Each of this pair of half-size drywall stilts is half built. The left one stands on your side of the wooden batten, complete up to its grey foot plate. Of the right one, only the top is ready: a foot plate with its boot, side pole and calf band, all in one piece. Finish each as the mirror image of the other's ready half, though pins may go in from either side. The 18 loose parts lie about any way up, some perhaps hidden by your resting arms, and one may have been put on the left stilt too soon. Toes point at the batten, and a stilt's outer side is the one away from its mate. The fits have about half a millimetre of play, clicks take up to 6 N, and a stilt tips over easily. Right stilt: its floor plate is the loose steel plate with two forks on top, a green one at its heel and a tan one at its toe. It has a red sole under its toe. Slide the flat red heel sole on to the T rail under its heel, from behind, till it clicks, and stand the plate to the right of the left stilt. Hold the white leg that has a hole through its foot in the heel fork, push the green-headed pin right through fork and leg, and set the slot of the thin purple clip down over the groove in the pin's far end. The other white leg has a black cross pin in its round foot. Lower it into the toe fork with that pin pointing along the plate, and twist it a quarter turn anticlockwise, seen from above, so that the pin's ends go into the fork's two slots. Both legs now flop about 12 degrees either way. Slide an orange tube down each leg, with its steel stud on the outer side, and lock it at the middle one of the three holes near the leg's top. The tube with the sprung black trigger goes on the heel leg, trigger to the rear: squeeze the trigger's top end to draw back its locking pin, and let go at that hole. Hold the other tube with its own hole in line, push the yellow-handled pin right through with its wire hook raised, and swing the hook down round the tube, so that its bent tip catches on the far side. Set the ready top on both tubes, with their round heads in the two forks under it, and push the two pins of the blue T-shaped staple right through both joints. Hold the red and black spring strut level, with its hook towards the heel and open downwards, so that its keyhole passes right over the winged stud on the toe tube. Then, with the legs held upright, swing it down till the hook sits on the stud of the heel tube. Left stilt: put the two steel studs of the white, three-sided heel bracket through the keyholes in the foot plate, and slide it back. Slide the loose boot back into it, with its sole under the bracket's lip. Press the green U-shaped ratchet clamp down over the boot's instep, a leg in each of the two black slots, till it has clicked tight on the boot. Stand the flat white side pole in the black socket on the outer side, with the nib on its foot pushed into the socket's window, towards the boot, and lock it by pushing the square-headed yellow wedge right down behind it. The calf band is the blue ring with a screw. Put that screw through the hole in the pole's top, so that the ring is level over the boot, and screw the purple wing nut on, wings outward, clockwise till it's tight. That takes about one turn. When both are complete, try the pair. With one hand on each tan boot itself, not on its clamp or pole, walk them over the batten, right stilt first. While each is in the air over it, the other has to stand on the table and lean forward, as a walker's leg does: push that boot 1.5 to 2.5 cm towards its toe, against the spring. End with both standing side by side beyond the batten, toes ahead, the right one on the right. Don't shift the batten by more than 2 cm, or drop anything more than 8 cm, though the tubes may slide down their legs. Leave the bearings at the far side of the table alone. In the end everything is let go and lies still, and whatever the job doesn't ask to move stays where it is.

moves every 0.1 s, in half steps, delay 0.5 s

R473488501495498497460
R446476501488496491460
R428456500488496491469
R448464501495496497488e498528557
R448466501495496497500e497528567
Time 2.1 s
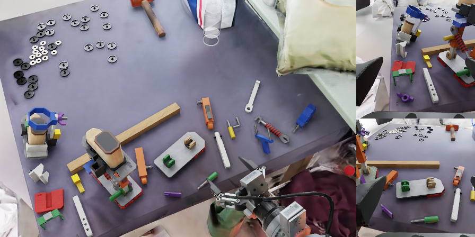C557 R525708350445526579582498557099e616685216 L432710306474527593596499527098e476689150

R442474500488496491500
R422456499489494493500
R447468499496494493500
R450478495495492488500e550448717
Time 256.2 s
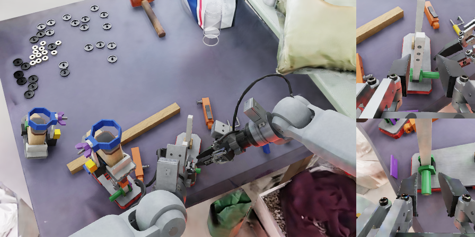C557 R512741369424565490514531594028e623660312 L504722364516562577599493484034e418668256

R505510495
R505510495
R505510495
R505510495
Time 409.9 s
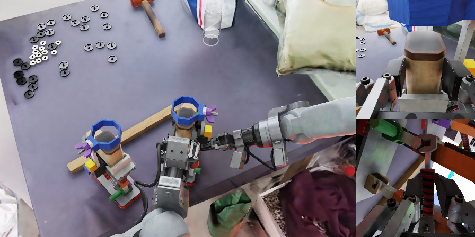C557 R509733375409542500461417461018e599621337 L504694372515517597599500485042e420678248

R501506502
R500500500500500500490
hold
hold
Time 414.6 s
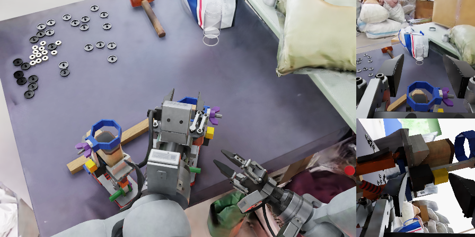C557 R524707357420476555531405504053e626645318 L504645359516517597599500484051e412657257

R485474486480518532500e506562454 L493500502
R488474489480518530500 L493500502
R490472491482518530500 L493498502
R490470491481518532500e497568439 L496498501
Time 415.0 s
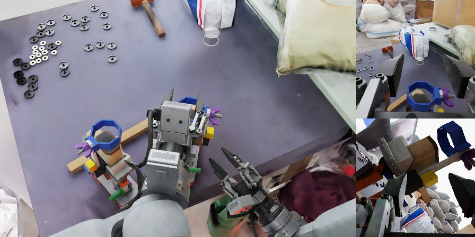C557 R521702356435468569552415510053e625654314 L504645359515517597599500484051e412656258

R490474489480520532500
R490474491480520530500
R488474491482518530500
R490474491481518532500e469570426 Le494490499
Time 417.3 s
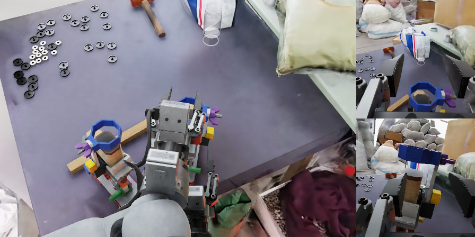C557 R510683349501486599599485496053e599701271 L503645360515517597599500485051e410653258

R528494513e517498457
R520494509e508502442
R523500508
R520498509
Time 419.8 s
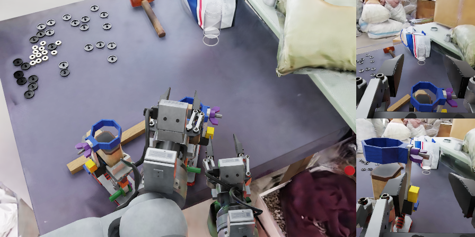C557 R524682357492511599599495509053e611698250 L502645360515518597599500485051e410652257

R478506515484504513500e468514554
R460514521500514506500
R442536510513516499500
R449534508523520491500e468510535
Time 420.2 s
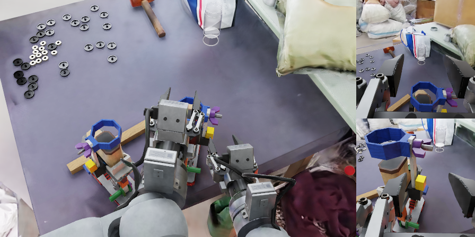C557 R523683356481534592598507517053e608699249 L502645360515518597599501485051e410652257

R448538501524518487500e465508530
R450534504526516488500
R467526500514508493500
R473524501512508493500
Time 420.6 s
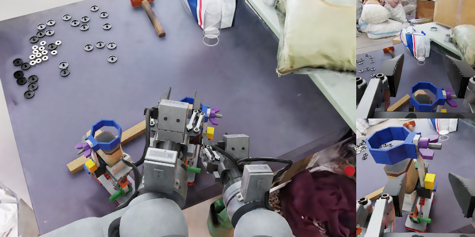C557 R519684359484538591598516511053e600703255 L502644360515518597599501485051e410652258

R478512505518514494500e453510488
R470520503517512492500e450510485
R482518499507506496500
R487514501505504495500
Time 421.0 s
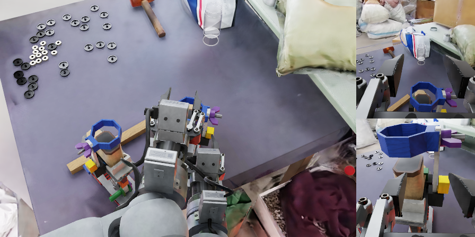C557 R511689360498522598600509500053e592705259 L502644360515518597599501485051e410652258

R487506503509506496500
R483510502509506496500
R483510502509506496500e467504492
R483508502509508496500e467504492
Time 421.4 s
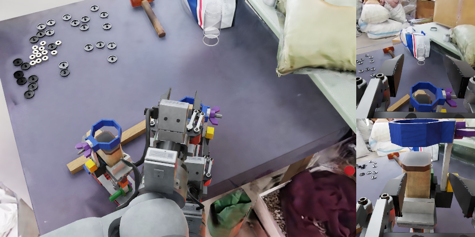C557 R507691361507511599600506493053e585706258 L502644360515518597599501485051e410652258

R491510502505506497500e484500513 Le498494501
R493506502505504497500
R494500500
R494502499
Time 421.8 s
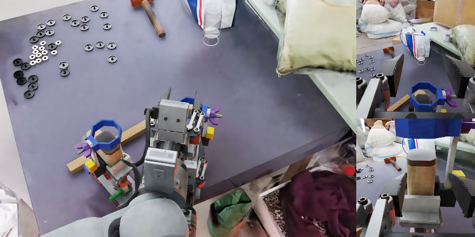C557 R505692362511504599599504489053e581707259 L502644360515518597599501485051e410652258

R496498499
R496498499
R496498499
R496498499
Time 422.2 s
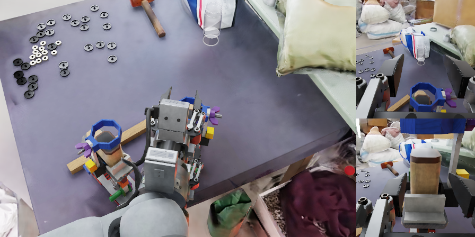C557 R504694362515500599599503485053e578707260 L503644360515517597599501484051e410652258

R497496497
R497496497
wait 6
R502498517502500500500
R506496533503498503500
R511498540
R511500538e496500507
R506500524e492500498
R507502520
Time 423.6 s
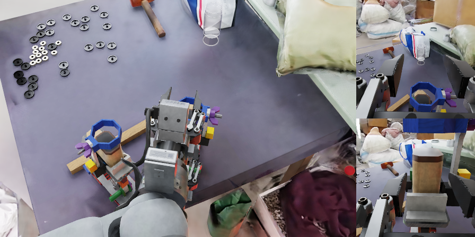C557 R503694362515500599599503485053e577707260 L503644360515518597599501484051e410652258

R505504522
R506502524
R506500516
R505500512
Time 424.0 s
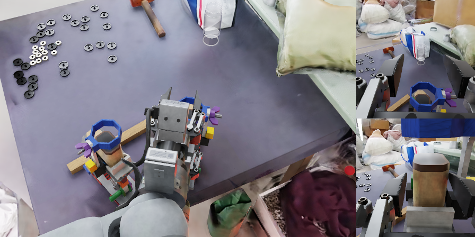C557 R504693369514498599599505486053e578707263 L503644360515518597599501484051e410652258

R505502514
R506502518
R505502520
R504500516
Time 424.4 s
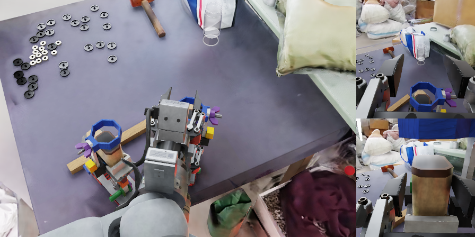C557 R504693372514499599599505486053e577706264 L503644360515518597599501484051e410652258

R504500509500502500468
R503502505500502500468
R503502503498500500476
R503502503498500500479
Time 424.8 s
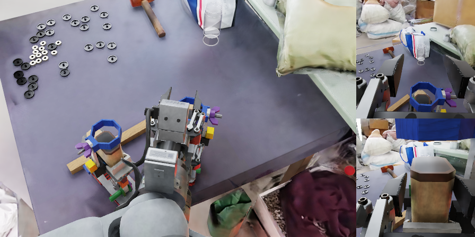C557 R504693375514499599599505486053e577706265 L503644360515518597599501484051e410652258

R503502503500500500479
R502502500500500500479
hold
hold
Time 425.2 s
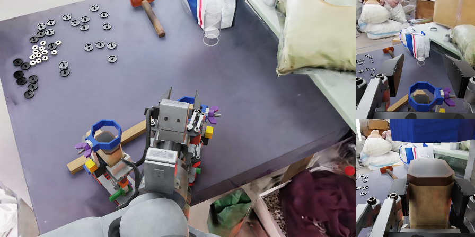C557 R505693376514499599599504486042e577706266 L503644360515518597599501484051e410652258

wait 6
R502494500 L486502474491500496500
R502484500 L472502448484498492500
R500476500 L466494438485498492500
R500472502501494502490 L471500437484500492500
R501470502503488503490 L464506437482496491500
R505466503505488503490 L467504442483496494500
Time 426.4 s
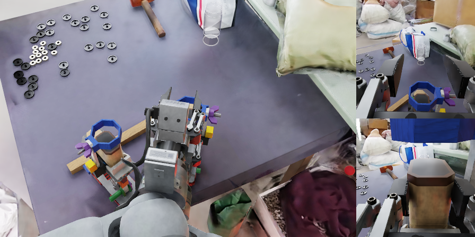C557 R505693376514499599599504486042e577706266 L502645359515519597599500484051e409651257

R503468503505476503490 L466522454479490495500
R503472503505466503490e603476526 L457536464475482494500e487468495
R510472502505464503490e617464528 L458542477474478496500e493462511
R506468501505462503490 L458544485477474500500
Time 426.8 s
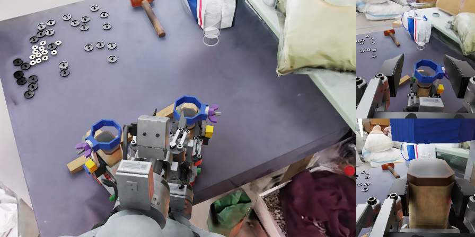C557 R505692376511501599599503489042e580706266 L495646347515531594599491488051e404650250

R504468501505462503490 L465546491479472501500
R505468503505464503490 L467546492481472501500e496324534
R507470506505464505490 L458540504485468509500e515300539
R505470503505462505490 L458542510487466509500
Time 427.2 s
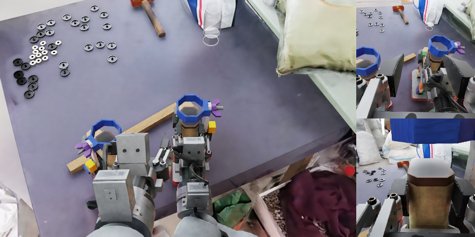C557 R506692377492502600600503508042e595702268 L486653338507547588599485499051e401644247

R505476503507470504490 L462550521489466510500
R505482503507476504490 L461554531492466508500e574398558
R501482504505488503490 L475532527496480507500e555428535
R502486507 L476526531499480506500
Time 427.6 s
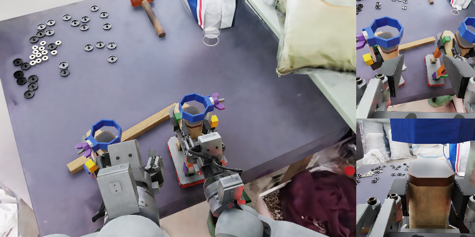C557 R506692377465503594594504535042e617692273 L479663335490560579597486522051e402624253

R499490504 L477538533499476506500
R499494504 L480544532497478505500e557482545
R498494501 L484522521497488503500
R498496501 L488512522500490502500
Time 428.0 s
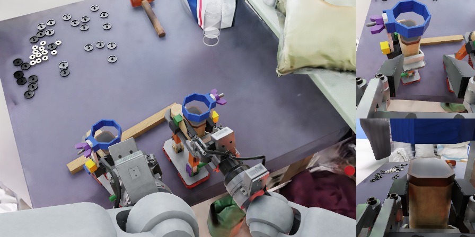C557 R507692376446501584584504553042e629682276 L473674338470565570590494544051e413600264

R500498502 L491518518500490502500e536480520
R500500502 L492522516500490502500e542476521
L489510518501492504500
R498500500 L492512515500492502500
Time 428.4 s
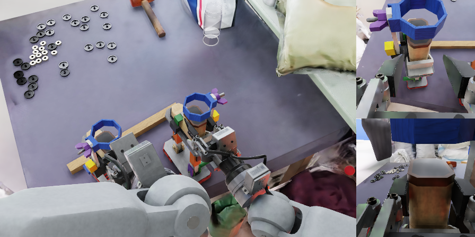C557 R507693377446500584584504554042e630681276 L469681342459565563583498556051e422595271

R500502500 L495512511500492502500
R500502502 L495512511500494502500
R500504502 L497512512500494500500
R500504500 L496512509500494500500
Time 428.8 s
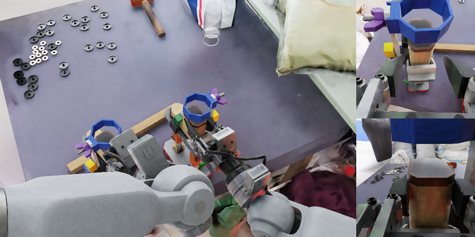C557 R507693377446499584584504554042e630682276 L467684345454565560579499562051e428592274

R500504500 L499510506e515496508
L500504502e512492503
L501498504
hold
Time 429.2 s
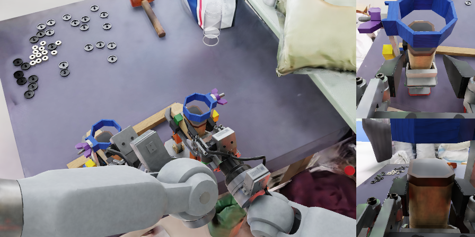C557 R507693377446499584584504554042e629682276 L465686348450565557576500566051e431593277

hold
hold
hold
hold
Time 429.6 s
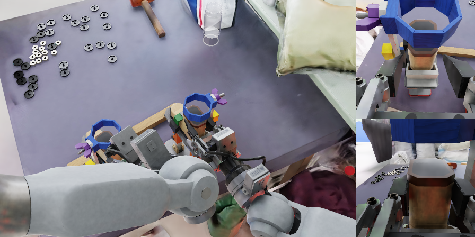C557 R507693377446499584584504554042e629682276 L465688348449565556574501567051e432593278

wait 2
L492514508500498502500
L483526518
L478530523
L476524521
L477522519
L482518516
L484516513
L490508508
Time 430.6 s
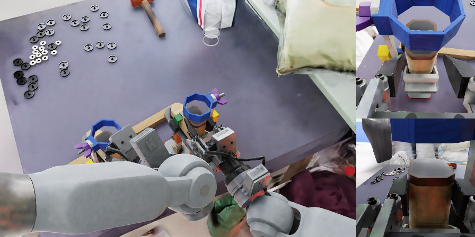C557 R507693377446498584584504554042e629682276 L463691351448564556574501568051e433595279

L490506506
L492508508
L490510508
L488510507
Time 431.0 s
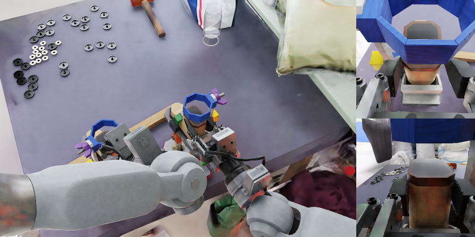C557 R507693377446498584584504554042e629682276 L460695354448564556574501568051e432598279

L487508509e490518499
L490506506e492516500
L498504501498500500470
L500500500500500500470
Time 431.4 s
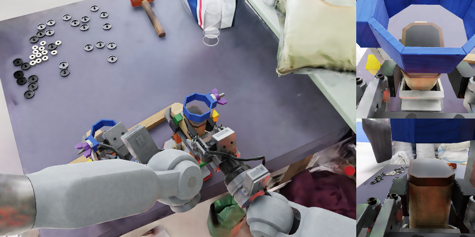C557 R507693377446498584584504554042e629682276 L458697356448564556574501568051e431600280

L500500500500500500478
L500500500500500500480
L500500500500500500479
L500500500500500500479
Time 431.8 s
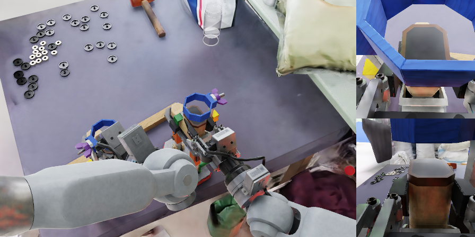C557 R507693377446498584584504554042e629682276 L456699357448564556574501568047e430602279

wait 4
R500488500 L495500505
R500472500 L489502510
R500456500 L486502513
R500442500 L486502513
R498432501 L489504512
R497426503507498506490 L489504510
R497426505509498506490 L492502508
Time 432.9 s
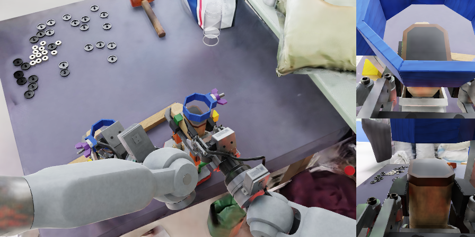C557 R507693377446500584584504554042e630682276 L456699358448564556574501568042e430602279

R497434505509498506490 L495502505
R495434503508500508490 L497502503
R497434503509500506490
R495430505511500507490
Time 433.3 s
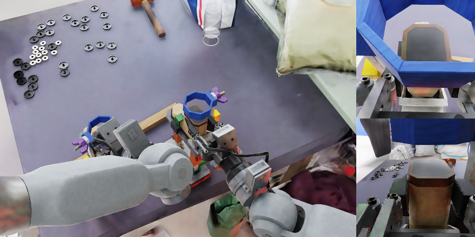C557 R507691376446504584584504553042e631680277 L454699360448564556574501568042e429603279

R497430505510500509490
R497432505510500509490
R497434503509498506490
R497440503509498506490
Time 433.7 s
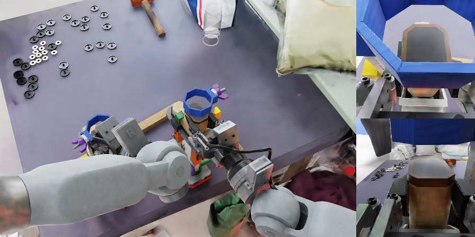C557 R507688376446505584584504554042e632679278 L453699361447564556573501568042e429603279

R497444503511500507490
R497448503511500507490
R497450503509500506490
R495450503509498506490
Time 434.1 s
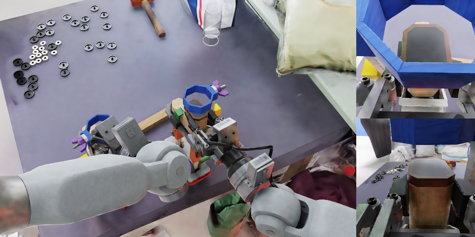C557 R507685377446505584584504554042e632679278 L453699361448564556574501568042e429603279

R495450503508498508490
R497450503508500508490
R497448503511500507490
R497448503511500507490
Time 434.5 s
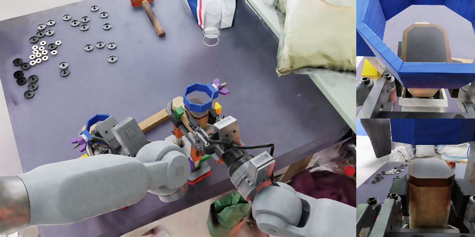C557 R507684377446505584584504554042e632678279 L453699361448564556574501568042e429603279

R497450503509500506490
R497450503508500508490
R496450501508498508490
R496450501508498508490
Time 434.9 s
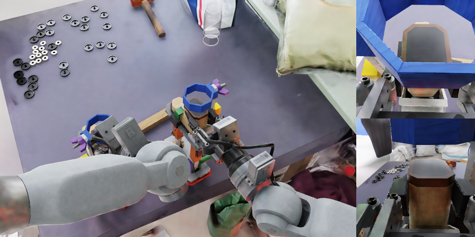C557 R507684377446505584584504554042e632678279 L453699361448564556574501568042e429603279

R497450503511500507490
R497450503511500507490
R497450503509500506490
R497452503508500508490
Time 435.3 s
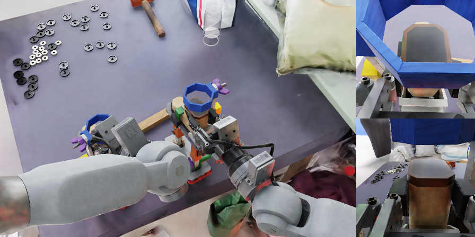C557 R507684377446505584584504554042e632678279 L453699361448564556574501568042e429603279

R498452501508498508490
R498450501508498508490
R497452503509500506490
R497452503509500506490
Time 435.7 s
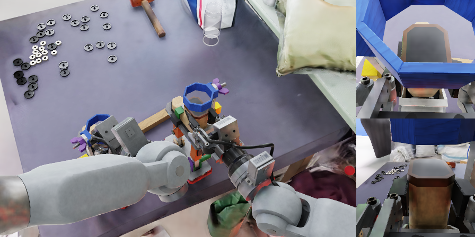C557 R507683377446504584584504554042e632678279 L453699361448564556574501568042e429603279

R497452503509500506490
R497450503509500506490
R498450501509500506490
R496450501511498507490
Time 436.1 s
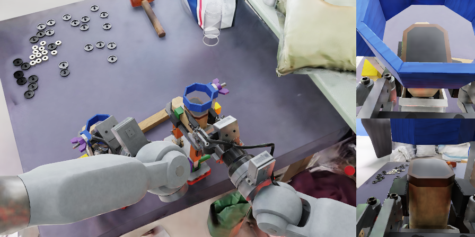C557 R507683377446505584584504554042e632678279 L453699361448564556574501568042e429603279

R495450503511498507490
R497452503508500508490
R497454503509500506490
R497452503509500506490
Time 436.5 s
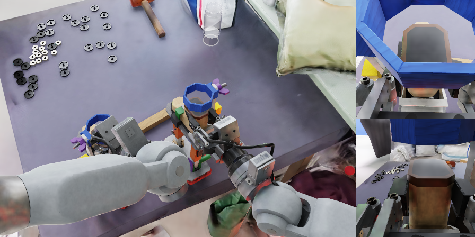C557 R508684377446505584584504553042e632678279 L453699361448564556574501568042e429603279

R497452503509500506490
R497452503509498506490
R496452501509498506490
R497452503509500506490
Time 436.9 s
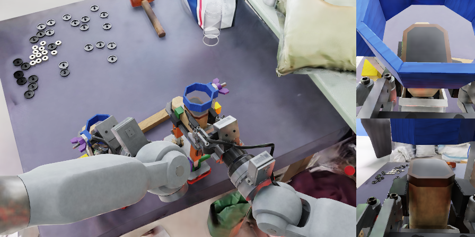C557 R507683377446504584584504554042e632678279 L453699361448564556574501568042e429603279

R497450503508500508490
R497450503509500506490
R495450503511500507490
R496450501511498507490
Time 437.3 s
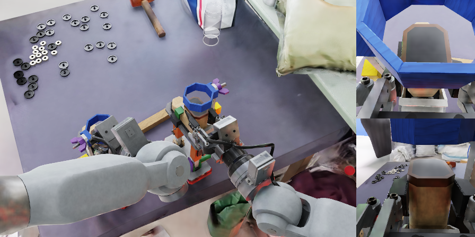C557 R507683377446505584584504554042e632678279 L453699361448564556574501568042e429603279

R498452501508498508490
R497454503508500508490
R497452503509500506490
R497452503509500506490
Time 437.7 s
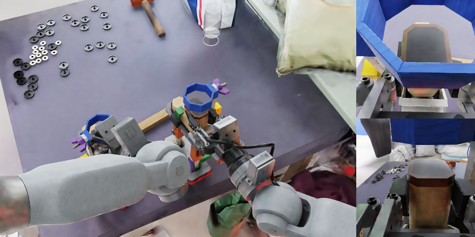C557 R507684377446505584584504554042e632678279 L453699361448564556574501568042e429603279

R497452503509500506490
R497452503509500506490
R497452503509498506490
R496452501509498506490
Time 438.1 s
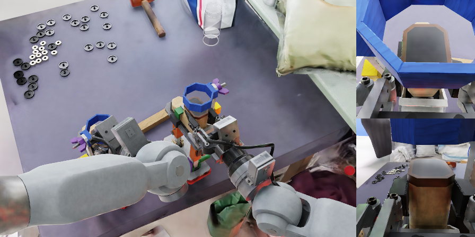C557 R507683377446504584584504554042e632678279 L453699361448564556574501568042e429603279

R498450501509500506490
R497450503508500508490
R497450503510500509490
R495452503511498507490
R497452503509498506490
R498454501509500506490
R497452503509500506490
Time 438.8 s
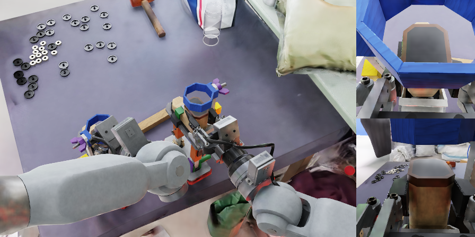C557 R507683377446505584584504554042e632678279 L453699361448564556574501568042e429603279

R498452501509500506490
R496454501509500506490
R496452501509498506490
R496452501509498506490
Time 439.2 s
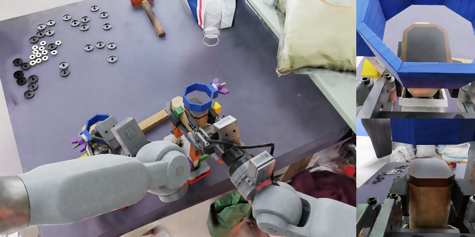C557 R507683377446504584584504554042e632678279 L453699361448564556574501568042e429603279

R496452501509498506490
R498452501508500508490
R498452501508500508490
R498452501509500506490
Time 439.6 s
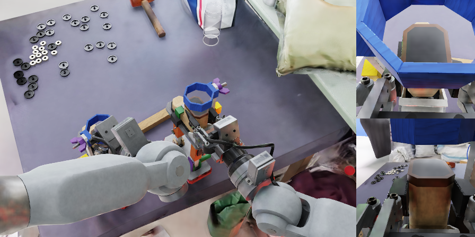C557 R507683377446504584584504553042e632678279 L453699361448564556574501568042e429603279

R498452501509500506490
R496452501509498506490
R496452501509498506490
R496452501508498508490
R497452503508500508490
R497452503509500506490
R497452503509500506490
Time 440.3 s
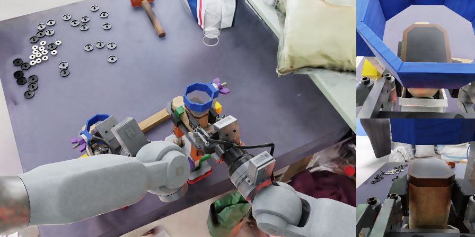C557 R508683377446504584584504553042e632678279 L453699361448564556574501568042e429603279

R497452503509500506490
R497450503509500506490
R497450503509500506490
R496450501511498507490
R496450501510498509490
R498450501508500508490
R497454503509500506490
